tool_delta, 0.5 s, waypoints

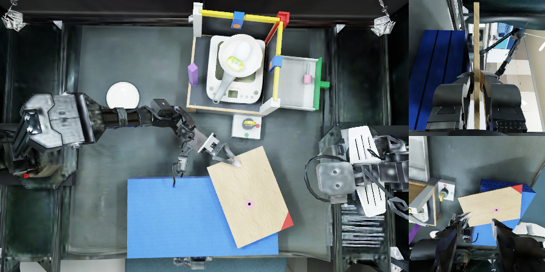R 261 551 -29, -32 95 -6, 14 -1 -99, 45. L 108 738 -23, 78 3 -63, 3 -100 -1, 6. Camera 848, 2 100 8, 100 -2 0

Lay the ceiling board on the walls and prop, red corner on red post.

R500500500500500500500 L499514498497500501494
